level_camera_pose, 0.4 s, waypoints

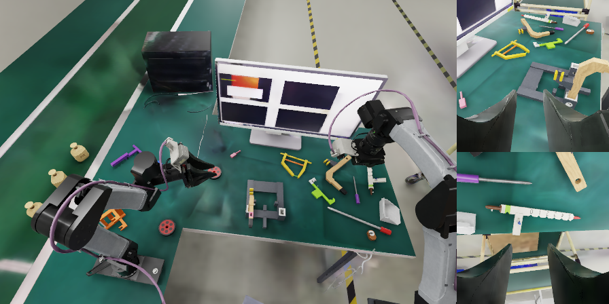R 487 729 519, 3 99 14, -3 -14 99, 39. L -54 678 447, 97 -7 23, 23 -1 -97, 29. Camera 869, 0 79 61, 100 0 0
R622682380503599514497486599039 L487669362597493523523499403029

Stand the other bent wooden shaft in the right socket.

R604701387509599508446498584038
